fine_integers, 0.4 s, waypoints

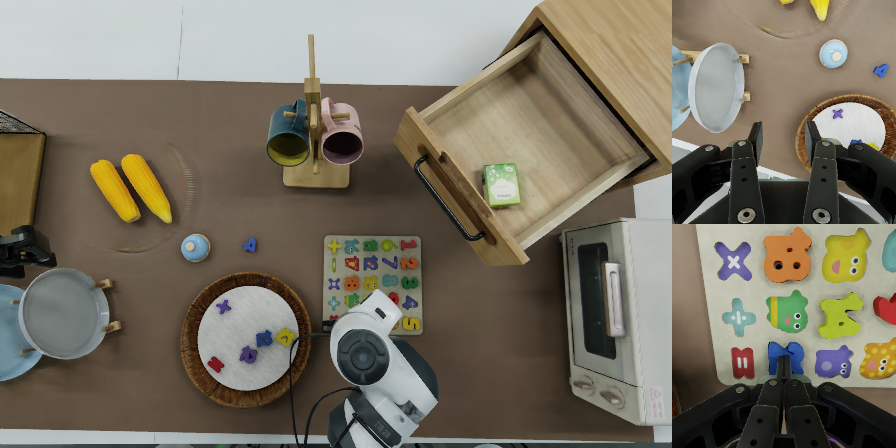R 382 -50 23, 0 0 -100, 1 -100 0, 0. L 497 408 352, -10 1 -99, 35 -94 -4, 40. Camera 481 -15 859, 15 0 -99, 1 -100 0
38230,-4965,2311,-31368,-137,-73,27,49659,40834,35187,-30642,-5564,1557,3960

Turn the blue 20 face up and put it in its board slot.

37500,-1600,5600,-31038,95,740,4198,49659,40832,35190,-30644,-5573,1558,4028
